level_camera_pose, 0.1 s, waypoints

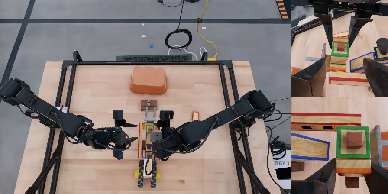R 34 843 227, -49 74 46, 5 -51 86, 31. L -53 789 198, 85 49 22, -1 43 -90, 43. Camera 1021, -1 91 41, 100 1 0
R508711307451574546505449586031 L487697299585549522499543410043

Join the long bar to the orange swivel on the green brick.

R508711307450573546506450586000 L490698300584549525497550414044
